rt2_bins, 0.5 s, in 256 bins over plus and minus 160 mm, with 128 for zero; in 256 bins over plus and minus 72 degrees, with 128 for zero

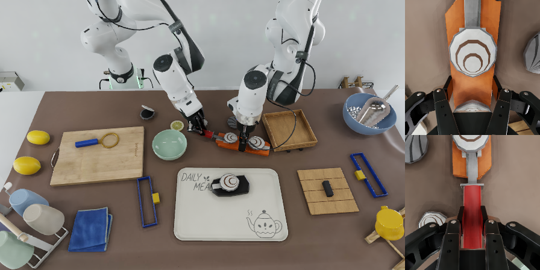R 417 -16 46, 10 38 -92, 96 -28 -1, 24. L 462 147 13, 2 2 -100, -97 26 -1, 63. Camera 1044 -44 891, -58 3 -81, 3 100 1

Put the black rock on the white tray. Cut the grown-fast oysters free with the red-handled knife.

0 116 88 145 129 128 128 255 129 129 128 128 128 128 23
